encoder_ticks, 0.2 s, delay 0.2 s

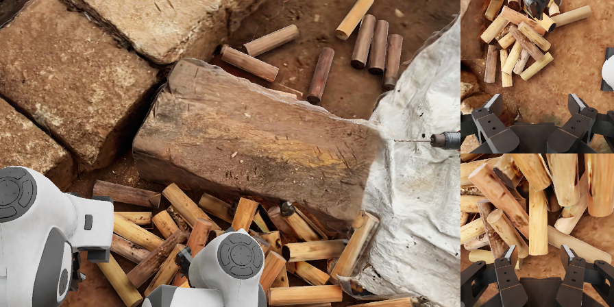R joints 14 -11 26 -163 43 156 4, 296 28 126, -1 25 -97, -76 -64 -15, 56. L joints 0 -42 1 -153 -1 112 45, 327 206 331, 0 -3 -100, -100 -2 0, 85. Camera 144 -42 1326, 33 1 -94, 2 -100 0
2204,1928,2346,194,2543,3828,2093,56,2043,1575,2057,306,2035,3318,2555,85

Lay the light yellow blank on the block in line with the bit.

2220,2012,2353,210,2582,3899,2063,56,2043,1575,2057,306,2035,3318,2555,85
